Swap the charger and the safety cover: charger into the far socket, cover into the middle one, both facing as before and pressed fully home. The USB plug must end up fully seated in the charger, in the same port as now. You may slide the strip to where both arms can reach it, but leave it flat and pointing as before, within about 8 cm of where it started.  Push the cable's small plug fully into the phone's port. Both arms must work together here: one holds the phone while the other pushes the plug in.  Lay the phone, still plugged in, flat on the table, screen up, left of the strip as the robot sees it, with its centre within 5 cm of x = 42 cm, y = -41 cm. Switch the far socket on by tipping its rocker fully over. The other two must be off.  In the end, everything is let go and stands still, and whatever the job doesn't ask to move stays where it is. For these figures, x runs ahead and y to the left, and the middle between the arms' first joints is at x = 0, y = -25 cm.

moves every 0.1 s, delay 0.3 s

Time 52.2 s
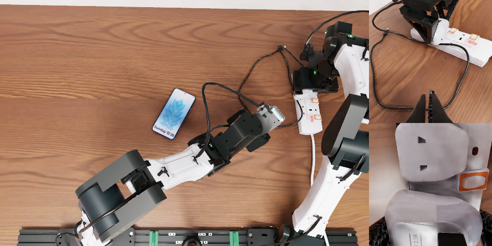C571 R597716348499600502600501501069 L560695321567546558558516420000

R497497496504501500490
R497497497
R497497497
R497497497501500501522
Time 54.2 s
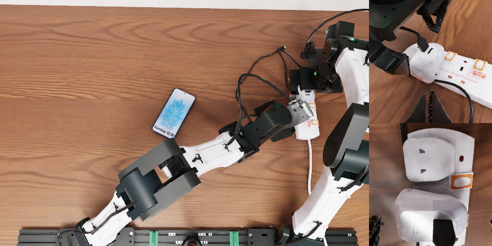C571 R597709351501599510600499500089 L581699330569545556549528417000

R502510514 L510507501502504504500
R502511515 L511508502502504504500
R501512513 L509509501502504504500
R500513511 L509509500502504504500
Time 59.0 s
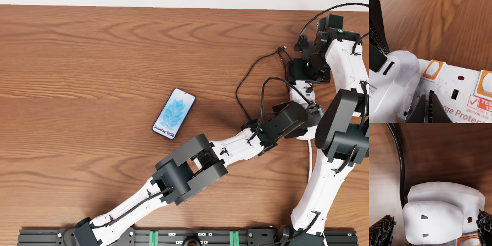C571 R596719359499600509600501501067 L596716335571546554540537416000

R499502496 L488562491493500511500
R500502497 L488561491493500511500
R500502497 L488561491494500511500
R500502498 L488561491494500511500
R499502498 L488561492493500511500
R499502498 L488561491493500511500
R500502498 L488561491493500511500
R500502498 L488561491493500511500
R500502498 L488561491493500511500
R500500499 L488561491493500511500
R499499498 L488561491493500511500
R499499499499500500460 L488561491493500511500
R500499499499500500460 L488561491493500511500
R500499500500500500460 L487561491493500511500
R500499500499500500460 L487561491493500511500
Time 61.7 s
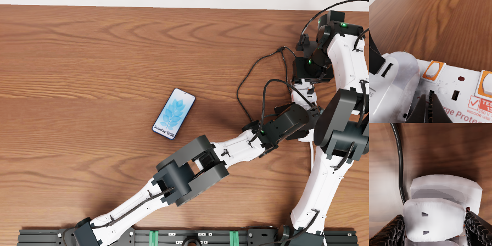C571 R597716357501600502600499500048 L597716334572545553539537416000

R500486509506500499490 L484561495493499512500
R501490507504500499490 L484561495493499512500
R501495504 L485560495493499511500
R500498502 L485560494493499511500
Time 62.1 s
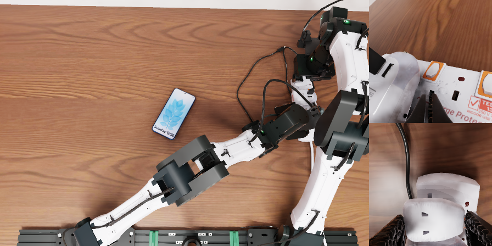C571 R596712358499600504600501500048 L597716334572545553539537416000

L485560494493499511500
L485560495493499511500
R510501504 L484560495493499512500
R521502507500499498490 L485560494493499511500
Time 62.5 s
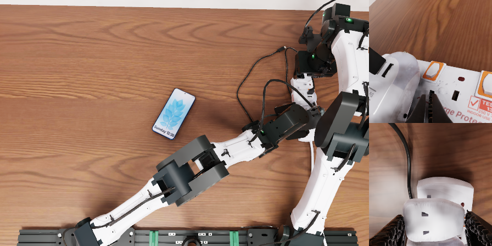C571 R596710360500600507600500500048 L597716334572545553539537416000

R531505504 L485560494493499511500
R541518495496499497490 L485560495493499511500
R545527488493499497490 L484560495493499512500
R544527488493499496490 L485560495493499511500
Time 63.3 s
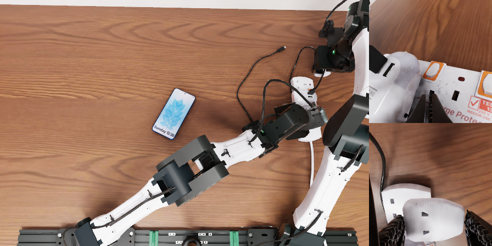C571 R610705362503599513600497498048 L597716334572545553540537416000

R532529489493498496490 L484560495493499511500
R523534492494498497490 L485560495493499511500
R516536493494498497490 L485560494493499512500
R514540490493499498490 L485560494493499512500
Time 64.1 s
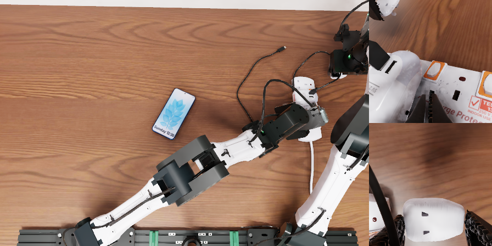C571 R623710363508598516600492500048 L598716334572545553540537416000

R510542484491500500490 L484560494493499512500
R509539482490500500490 L484560494493499512500
R509538482490500500490 L484560494493499511500
R508539483490500500490 L484560495493499511500
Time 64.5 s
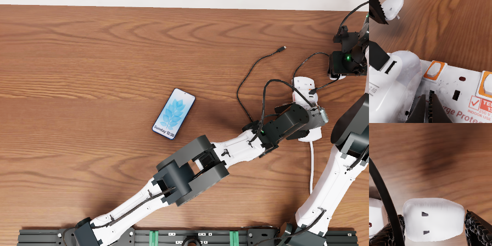C571 R623712363508598516600492500048 L598716334572545553540537416000

R508537483490500500490 L484560494493499512500
R508535483490500500490 L484561494493499512500
R508535483490500500527 L484560494493499511500
R508535483490500501527 L484560494493499512500
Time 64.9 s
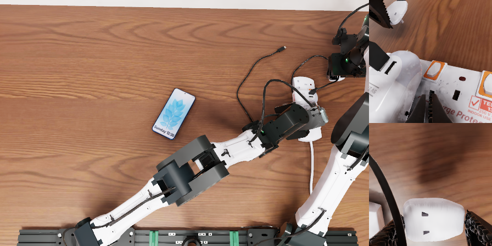C571 R624713363508598516600491500048 L598716334572545553540537416000

R507535483490500501522 L484560494493499512500
R504531484491499501500 L484560495493499512500
R501519489494499501500 L484560495493499512500
R498506497 L484560495493499511500
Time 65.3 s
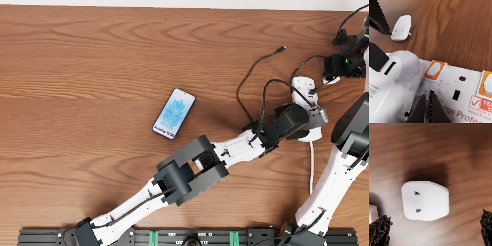C571 R625717361509599513600491499074 L598716334572545553540537416000

R497500501 L484560494493499511500
R497499501 L484560494493499512500
R497499501 L484561494493499512500
R497499501 L484560494493499511500
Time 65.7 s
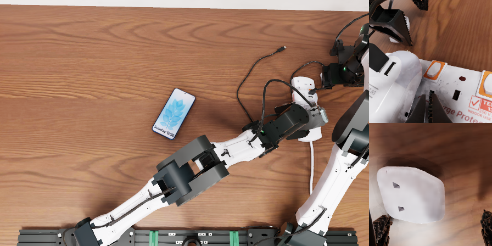C571 R626722358508599507600491500074 L598716334572545553540537416000

R498499501 L484560494493499512500
R498499501 L484560494493499512500
L484560495493499511500
L484560495493499511500
L484560494493499512500
R500489501 L484560494493499512500
R500478502 L484560494493499511500
R502467506 L484560494493499511500
R504462512504500498500 L484560494493499512500
R496468512504500499500 L484561494493499512500
R489475513504500499500 L484560494493499511500
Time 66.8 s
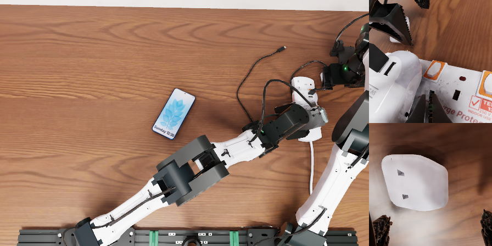C571 R625719357507600504600493501074 L598716334572545553540537416000

R480483512504501500500 L484557494493499511500
R474486513505502501500 L484558494493499511500
R468488510504503502500 L484558494493499511500
R463488507504502502500 L484558494493499511500
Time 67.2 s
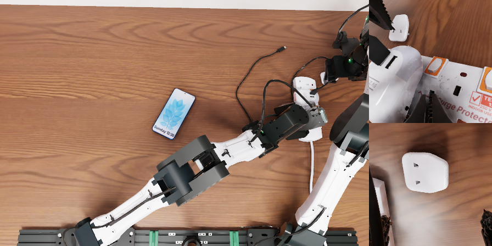C571 R623712358506600504600494503074 L597717334572545553540537416000

R460485506504502503500 L484558494493499511500
R460482506504502504500 L484558494493499511500
R463480507505503503500 L484558494493500511500
R466480507505504503500 L484558494493499511500
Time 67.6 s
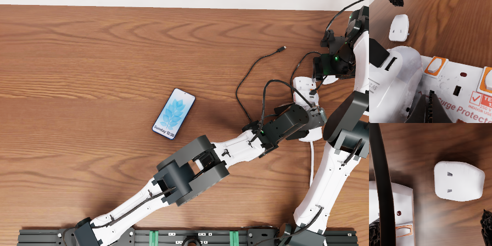C571 R612714360505600503600495503074 L597717334572545553540537416000

R477480506505504502500 L484558494493500511500
R480478503506504502516 L484558494493500511500
R483476499506504502516 L485558493493500512500
R484475498506503501508 L484559493493500512500
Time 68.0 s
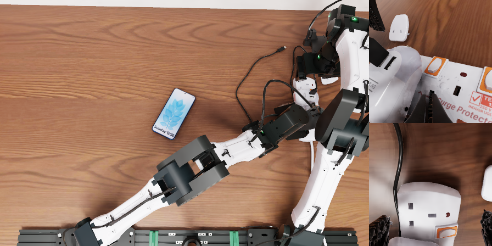C571 R600714361501600502600499504074 L597717334572545553540537416000

R489474498507503501500 L485557494494500511500
R493475497507503501500 L485557494493500511500
R496475497506503501500 L485558494493500511500
R498475497506502500500 L485558494493500511500
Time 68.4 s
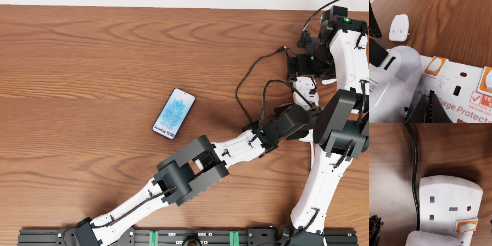C571 R597714358500600501600500503090 L597717334572545553540537416000

R499477497506502500500 L485558494493500511500
R500477497506502500500 L485558494493500511500
R500477498506502500500 L485558494493500511500
R500478501506502500500 L485557494493500511500
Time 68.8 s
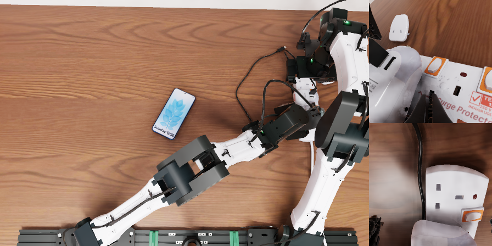C571 R595712356499600502600501502090 L597717334572545553540537416000

R500479504506501500500 L485558494493500511500
R500480505506501500500 L485558494493500511500
R500480505506501500500 L485557494493500511500
R500480505506501500500 L485558494493500511500
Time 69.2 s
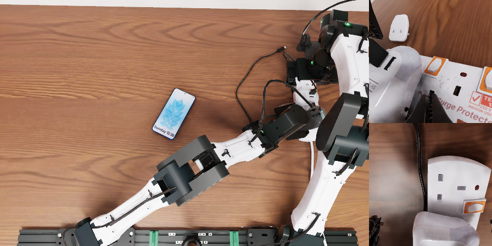C571 R595711354499600501600501502090 L597717334572545553540537416000

R500480505506501500500 L485557494493500511500
R500482504506501500500 L485558494493500511500
R500487503504501500500 L485558494493500511500
R500495501 L485558494493500511500
L485558494493500511500
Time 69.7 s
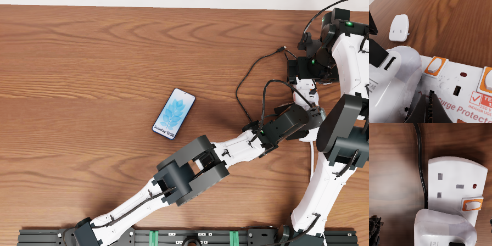C571 R595709354499600504600501502090 L597717334572545553540537416000

R501503499 L485558494493500511500
R501503499 L485558494493500511500
R501503499 L485558494493500511500
R501503499 L485558494493500511500
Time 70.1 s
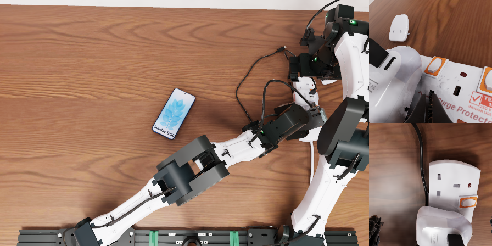C571 R595706355499600508600500502090 L597717334572545553540537416000

R501503499 L485558494493500511500
R501503499 L485558494493500511500
R501503499 L485558494493500511500
R500502500 L485557494493500511500
R500503500 L485558494493500511500
R500502500 L485558494493500511500
R500502500 L485558494493500511500
R500502500 L485558494493500511500
R500502500 L485557494493500511500
R500502500 L485558494493500511500
R500502500 L485557494494500511500
R503505489503501500500 L485557494493500511500
R506508477507502500500 L485558494493500511500
R505502477506502500500 L485558494493500511500
R506488479509501499500 L485558494493500511500
R507488483511501498500 L485558494493500511500
R507494478508501499500 L485558494493500511500
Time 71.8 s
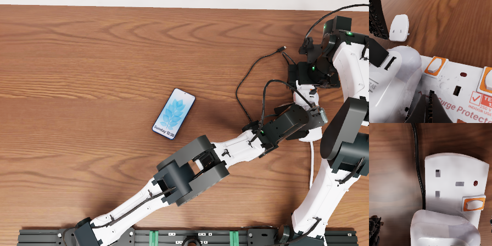C571 R596712349498600509600502499090 L598717334572545553540537416000

R506494484505500499500 L485558494493500511500
R503498491504499499500 L485558494493500511500
R500498498505498499500 L485557494493500511500
R500498498504498499500 L485558494493500511500
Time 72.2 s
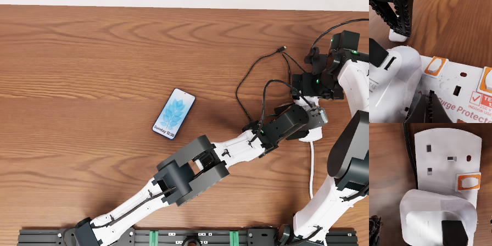C571 R598712345499599516600501496090 L598717334572545553540537416000

R500495497503498499500 L485558494493500511500
R500498497502498498500 L485558494493500511500
R500500497502498498500 L485558494493500511500
R500503496501498498500 L485558494493500511500
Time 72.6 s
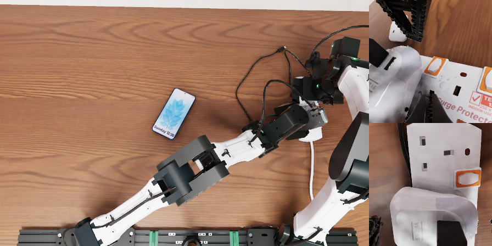C571 R598714344499598519600502495090 L598717334572545553540537416000

R500504496500497498500 L485558494493500511500
R500503495500497499500 L485557494493500511500
R499503494500497499500 L485558494493500511500
R500503494499497498500 L485558494493500511500
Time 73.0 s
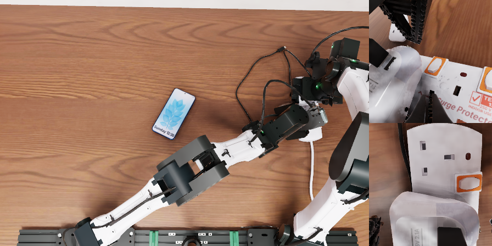C571 R598715345499598521600502495090 L598717334572545553540537416000

R500502493499498498500 L485558494493500511500
R500502493499498498500 L485558494493500511500
R500502493499498499500 L485558494493500511500
R500501492498498499500 L485557494493500511500
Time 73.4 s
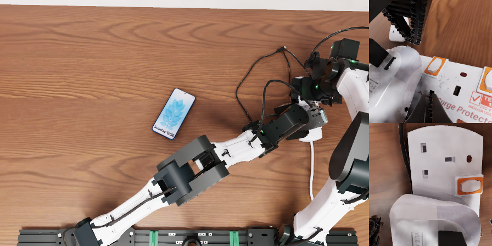C571 R598715345499598522600502495090 L598717334572545553540537416000

R500501492498498499500 L485558494493500511500
R500501494498498498500 L485557494493500511500
R500501494498498498500 L485558494493500511500
R500501494498498498460 L485558494493500511500
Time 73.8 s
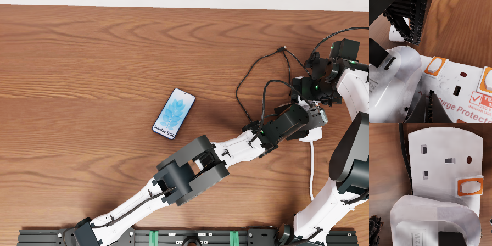C571 R598715346499597523600502495090 L598717334572545553540537416000

R500501494499498498460 L485558494493500511500
R500498499500498499460 L485558494493500511500
R500498499500499499460 L485558494493500511500
R500498500500500500460 L485557494493500511500
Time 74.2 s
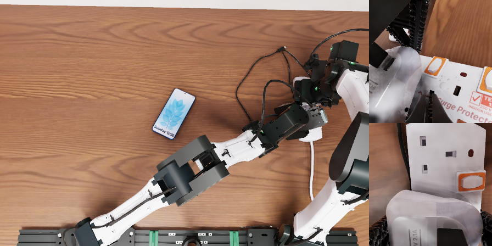C571 R598716344499598521600501497069 L598717334572545553539537416000

R500498500 L485558494493500511500
R500498500 L485558494493500511500
R500498500 L485558494493499511500
R500498500 L485558494493500511500
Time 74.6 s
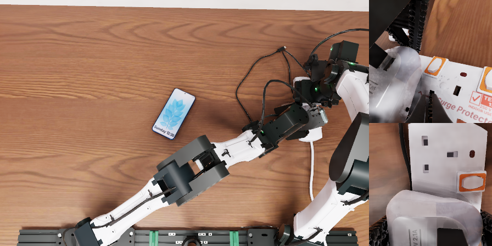C571 R598716344499598521600501498069 L598717334572545553539537416000

R500498500 L485557494493499511500
R500498500 L485557494493500511500
R500498500 L485557494493500511500
L485558494493500511500
R500498500 L485558494494499511500
R500498500 L485558494493499511500
R500496501497500500490 L484558494493499511500
R500494501493500500490 L484558494493499511500
R500491505492500500490 L483558496493499511500
R501488516495500501490 L480558501494497512500
R502474519 L479558502494497512500
R502461522503500499490 L479558502494497512500
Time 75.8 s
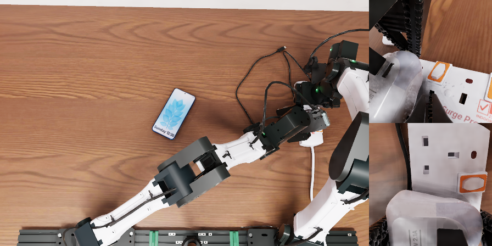C571 R598716340499599510600501498069 L599716332574545551537536415000

R502462522507500499490 L479559502494497512500
R501466525510500499490 L477562502493496513500
R500472524511500499490 L475567501493496515500
R500473524511500499490 L474568501493496515500
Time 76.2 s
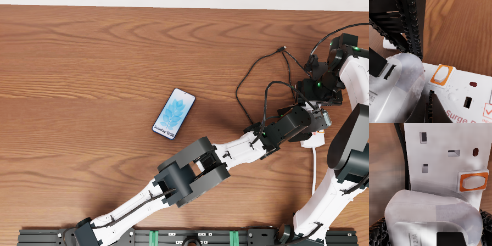C571 R599714339499600500600501497069 L600715332575543551538536415000

R500473523511500499490 L474568501493496515500
R500473523511500500490 L474568501493496515500
R499474523511500499490 L474569501492496515500
R499477521510500499490 L474571500492497515500
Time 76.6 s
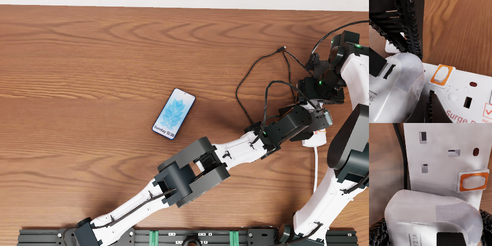C571 R599713339499600500600501497069 L600714332575542551538536415000

R499486514508500500490 L478564499493497513500
R498508500 L480557499494498512500
R499522494494500502490 L480557499494498512500
R499523493494500502490 L480557499494498512500
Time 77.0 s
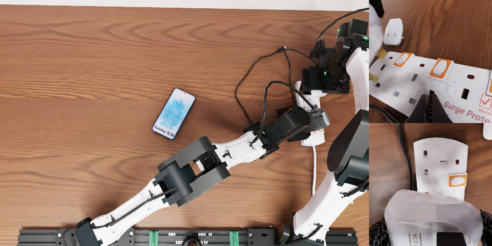C571 R600702346501599511600499498069 L599716333573544552538536415000

R500523493494500502490 L480557499494498512500
R500520493494500501490 L480557499494498512500
R500513494496500501490 L480557499494498512500
R500505497 L480557499494498512500
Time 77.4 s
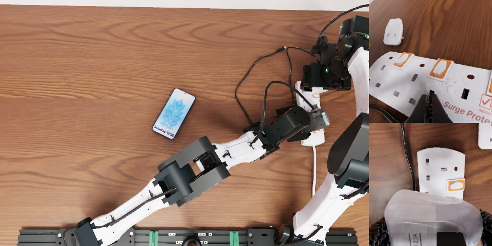C571 R599702347501599513600500498069 L599716333573544552538536415000

L480557499494498512500
L480557499494498512500
L480557499494498512500
R502501504497499506490 L480557499494498512500
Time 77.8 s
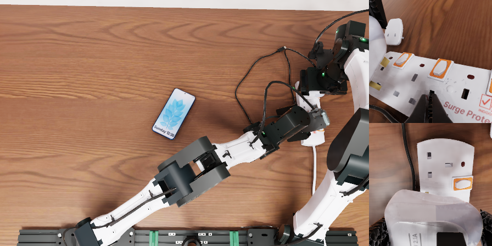C571 R599706345499600509600501498069 L599716333573544552538536415000

R503502508495499513490 L480557499494498512500
R505502516495498518490 L480557499494498512500
R507498521497498519490 L480557499494498512500
R504494519501498514490 L480556499494498512500
R501495519504497509490 L480557499494498512500
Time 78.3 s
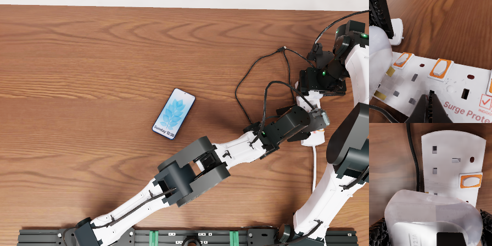C571 R599709345489599499599511496069 L599716333573544552538536415000

R499494515504497507490 L480557499494498512500
R501495514504498505490 L480557499494498512500
R502498513503499504490 L480557499494498512500
R503499512503499502490 L480557499494498512500
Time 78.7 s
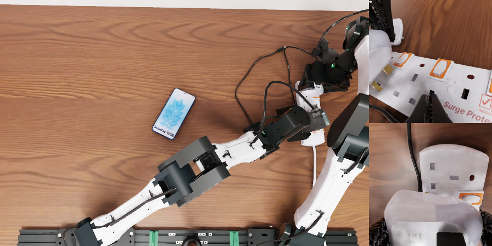C571 R600710349477597496597522496069 L599716333573544552538536415000

R504499512503499501490 L480557499494498512500
R504497508 L480557499494498512500
R503495506 L480557499494498512500
R502494505 L480557499494498512500
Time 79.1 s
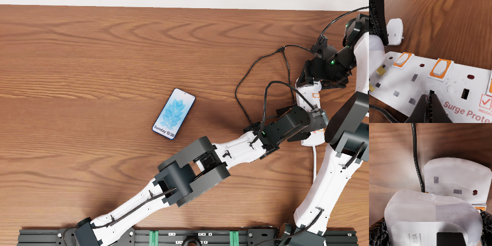C571 R599711352474597497597526497069 L599716333573544552538536415000

R502494505 L480557499494498512500
R502494504 L480557499494498512500
R502494504 L480557499494498512500
R502495503 L480557499494498512500
R502497502 L480557499494498512500
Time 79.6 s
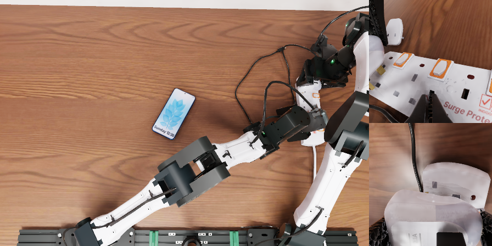C571 R599711353474597497597526497069 L599716333573544552538536415000

R502499501 L480557499494498512500
L480557499494498512500
L480557499494498512500
L480557499494498512500
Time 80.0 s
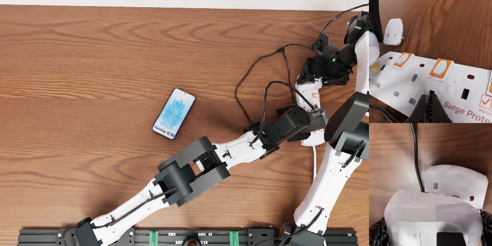C571 R600710354474597499597526499069 L599716333573544552538536415000

L480557499494498512500
R500503498 L480557499494498512500
R501506497 L480557499494498512500
R500509496 L480557499494498512500
R499510495 L480556499494498512500
R499507498 L480557499494498512500
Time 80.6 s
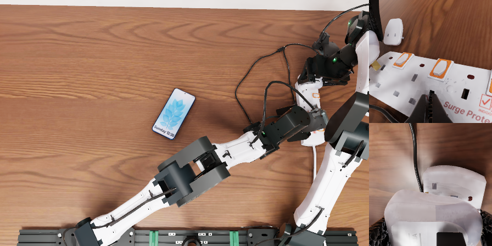C571 R600710354474597499597526499069 L599716333573544552538536415000

R498505500 L480557499494498512500
R501506501499502500490 L480557499494498512500
R504507501500503499490 L480557499494498512500
R505508499501504496490 L480557499494498512500
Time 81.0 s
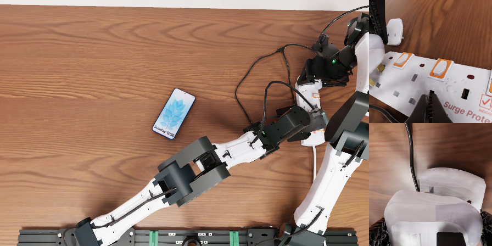C571 R600712354474596499596526499069 L599716333573544552538536415000

R506508497501504494490 L480557499494498512500
R503508495502503489490 L480557499494498512500
R501502494503501486490 L480557499494498512500
R501502493503500482490 L480557499494498512500
R501503492503499480490 L480557499494498512500
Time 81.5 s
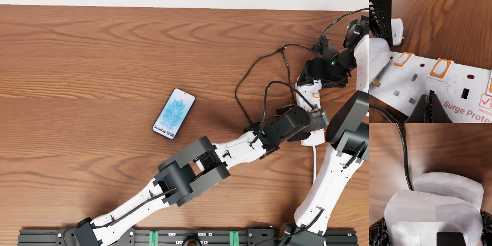C571 R601714354475597503597525497069 L599716333573544552538536415000

R499502492501500484490 L480557499494498512500
R498501493499501488490 L480557499494498512500
R498501493498501492490 L480557499494498512500
R499501493498502494490 L480557499494498512500
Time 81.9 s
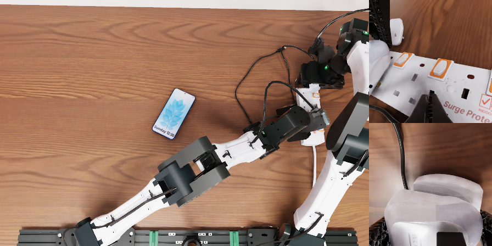C571 R600715354487599508599514500069 L599716333573544552538536415000

R499501493499502495490 L480557499494498512500
R499501493499501496490 L480557499494498512500
R499501493498501496490 L480557499494498512500
R499501493498501496490 L480557499494498512500
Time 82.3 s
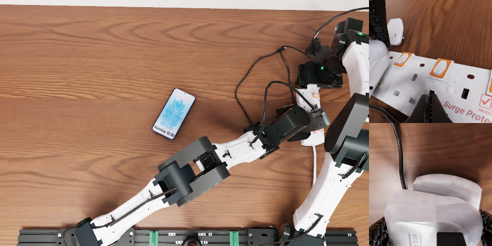C571 R600715354491599508600509500069 L599716333573544552538536415000

R499501494498501496490 L480557499494498512500
R499501494498501498490 L480557499494498512500
R500501495 L480557498494498512500
R500501496 L480557499494498512500
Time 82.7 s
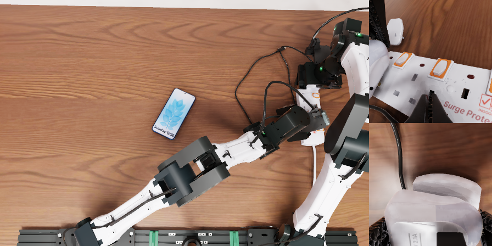C571 R600715354494599509600506500069 L599716333573544552538536415000

R500501496 L480557499494498512500
R500501497 L480557499494498512500
R500501497 L480557499494498512500
R500501497 L480557499494498512500
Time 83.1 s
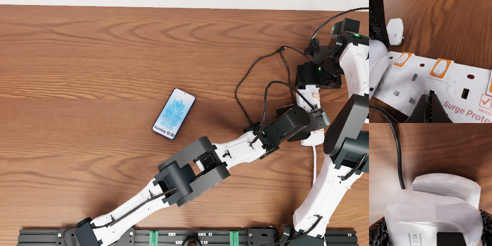C571 R600715354495599509600505499069 L599716333573544552538536415000

R500501497 L480557499494498512500
R500501497 L480557499494498512500
R500501497 L480557499494498512500
R500501497 L480557498494498512500
R499506496498500500490 L480557498494498512500
R498511495496500501490 L480557499494498512500
R498515493495500501490 L480557499494498512500
R498520492494500501490 L480557499494498512500
R497525490492500501490 L480557499494498512500
R497529489491500502490 L480557499494498512500
R496533488490500502490 L480557499494498512500
R496536487489500502490 L480557498494498512500
R496538486489500502490 L480557499494498512500
R495541485488500503490 L480557499494498512500
R495544485487499503490 L480557499494498512500
R495546484486499503490 L480557499494498512500
R495546483486499503490 L480557499494498512500
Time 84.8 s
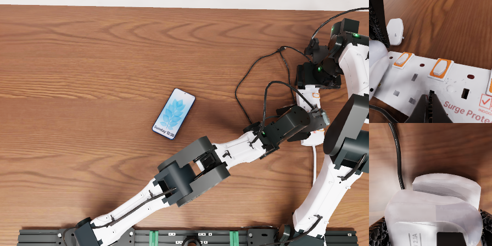C571 R600715354496600509600504498069 L599716333573544552538536415000

R495546483487499503490 L480557499494498512500
R500500500500500500490 L480557499494498512500
R500500500 L480557499494498512500
L480557499494498512500
L480557499494498512500
